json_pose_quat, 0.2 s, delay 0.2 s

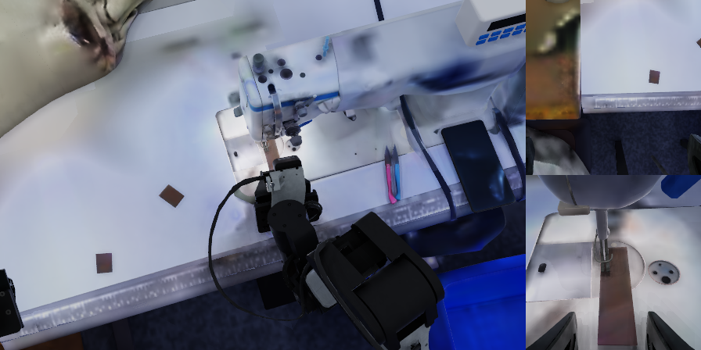R 427 -152 12, 92 -6 -38, -7 -100 1, 44. L 277 269 306, 49 -1 -87, 0 -100 1, 98. Camera 51 -17 1045, 35 -10 -93, -28 -96 0
{"right": {"position": [0.427, -0.152, 0.012], "rotation": [0.021, 0.831, -0.026, 0.555], "gripper": 0.044}, "left": {"position": [0.277, 0.269, 0.306], "rotation": [0.005, 0.967, -0.001, 0.255], "gripper": 0.098}}

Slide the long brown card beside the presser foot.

{"right": {"position": [0.425, -0.151, 0.010], "rotation": [0.020, 0.834, -0.023, 0.551], "gripper": 0.017}}
